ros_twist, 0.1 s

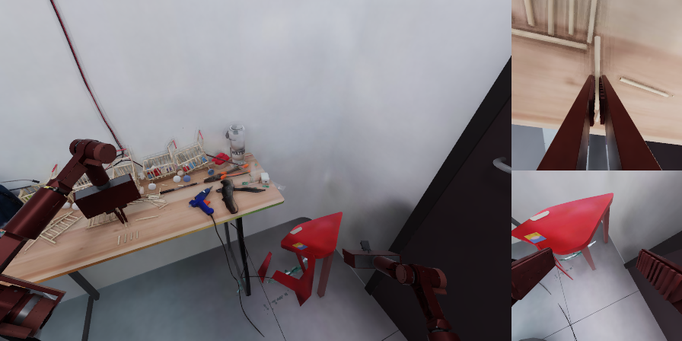R 644 -402 -164, 68 -1 -73, -1 -100 0, 92. L 651 474 33, 1 -1 -100, 58 -82 1, 4. Base. Camera 138 -3 647, 79 1 -61, 1 -100 -1

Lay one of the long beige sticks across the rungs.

right_twist: {linear: {x: 0.000, y: 0.000, z: 0.000}, angular: {x: 0.00, y: 0.00, z: 0.00}}
right_gripper: {position: 0.092}
left_twist: {linear: {x: -0.054, y: -0.035, z: 0.038}, angular: {x: -0.01, y: 0.01, z: 0.74}}
left_gripper: {position: 0.002}
cmd_vel: {linear: {x: 0.000, y: 0.000}, angular: {z: 0.00}}
